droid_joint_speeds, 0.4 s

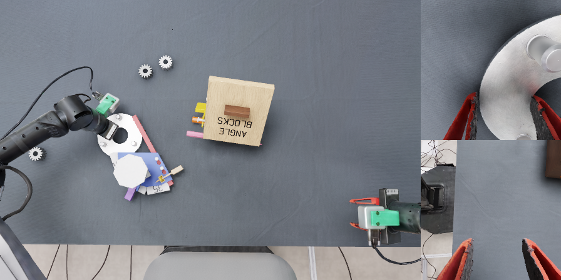R joints 46 79 -31 25 -66 -44, 195 -313 262, 2 56 -83, 100 -3 0, 40. L joints -19 133 -83 20 74 -22, 436 326 19, 1 0 -100, -52 -86 -1, 44. Camera 279 0 995, 11 1 -99, -2 -100 -1

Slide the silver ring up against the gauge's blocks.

[0.00, 0.00, 0.00, 0.00, 0.00, 0.00, 0.59, 0.00, 0.01, 0.04, 0.01, 0.01, -0.04, 1.00]
